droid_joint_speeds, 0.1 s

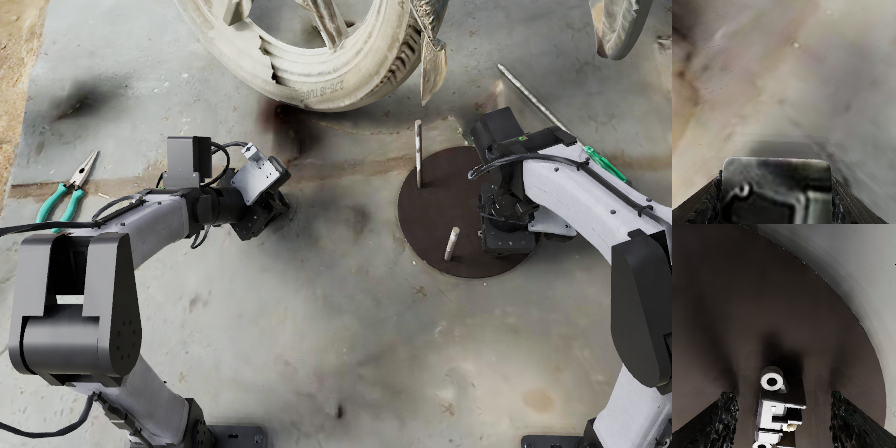R joints 19 110 74 -55 0 108, 320 -165 25, -2 -1 -100, -100 -2 2, 47. L joints 0 105 53 -10 31 44, 386 191 18, 39 -53 -75, -79 -61 2, 44. Camera -2 6 854, 38 9 -92, 3 -100 -8

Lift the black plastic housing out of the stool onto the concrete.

[0.00, 0.00, 0.01, 0.00, 0.00, 0.00, 0.51, 0.00, 0.00, 0.00, 0.00, 0.00, 0.00, 1.00]
